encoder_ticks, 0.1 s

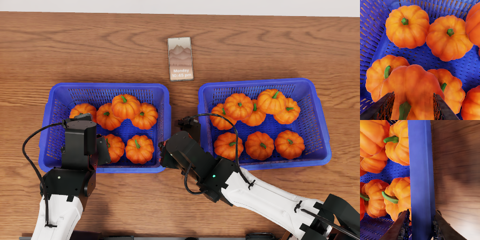R joints 52 91 46 -1 4 59, 267 65 93, 50 50 -71, 1 -82 -57, 17. L joints -6 58 35 -33 -12 -16, 266 262 123, 57 18 -80, 27 -96 -2, 35. Camera 46 35 896, 35 -1 -94, 1 -100 1
2635,3083,2573,2042,2095,2716,17,1981,2709,2451,1675,1916,1865,35

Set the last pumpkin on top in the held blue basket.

2634,3083,2587,2027,2095,2714,0,1968,2682,2558,1542,1900,1855,38
